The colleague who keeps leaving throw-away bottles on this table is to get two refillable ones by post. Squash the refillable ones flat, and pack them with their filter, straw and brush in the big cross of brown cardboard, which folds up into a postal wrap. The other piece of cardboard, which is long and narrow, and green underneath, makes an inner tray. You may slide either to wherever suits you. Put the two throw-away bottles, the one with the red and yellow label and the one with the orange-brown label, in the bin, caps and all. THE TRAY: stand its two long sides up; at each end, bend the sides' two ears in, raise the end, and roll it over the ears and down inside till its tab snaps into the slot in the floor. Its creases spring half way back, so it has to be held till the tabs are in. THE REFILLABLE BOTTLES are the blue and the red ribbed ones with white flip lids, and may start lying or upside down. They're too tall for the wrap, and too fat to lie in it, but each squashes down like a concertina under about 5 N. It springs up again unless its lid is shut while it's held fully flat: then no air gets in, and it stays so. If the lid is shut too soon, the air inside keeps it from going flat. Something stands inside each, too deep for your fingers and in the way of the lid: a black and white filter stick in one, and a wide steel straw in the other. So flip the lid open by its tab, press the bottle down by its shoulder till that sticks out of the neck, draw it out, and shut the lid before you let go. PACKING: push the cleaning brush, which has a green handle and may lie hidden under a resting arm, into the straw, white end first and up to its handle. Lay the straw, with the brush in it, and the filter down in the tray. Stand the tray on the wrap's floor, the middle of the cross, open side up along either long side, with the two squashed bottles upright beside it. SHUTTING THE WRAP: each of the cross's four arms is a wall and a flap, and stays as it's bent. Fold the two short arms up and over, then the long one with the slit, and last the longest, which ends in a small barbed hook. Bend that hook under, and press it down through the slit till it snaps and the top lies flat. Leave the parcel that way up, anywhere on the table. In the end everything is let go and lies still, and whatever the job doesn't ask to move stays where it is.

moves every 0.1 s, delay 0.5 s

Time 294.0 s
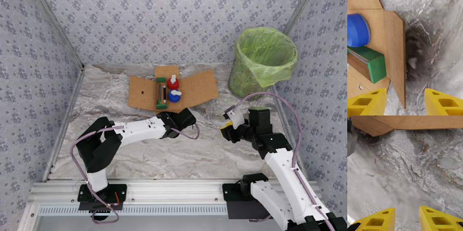C560 R552678342461571558582498557023 L492696360493576564507565424037

L498521520
L498525524
L499528525497500501500
L502527525497501500500
L507520518497502499500
L509514512497502498500
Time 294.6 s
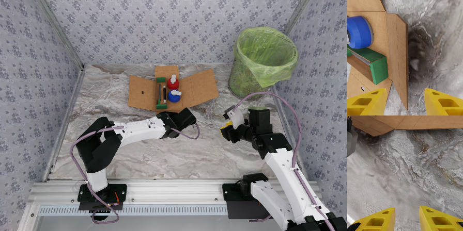C560 R552678342461571558582498557023 L492696362494575565507566425037

L510504511497502497500
L509498513497502498500
L507494516496501498500
L504492517496501499500
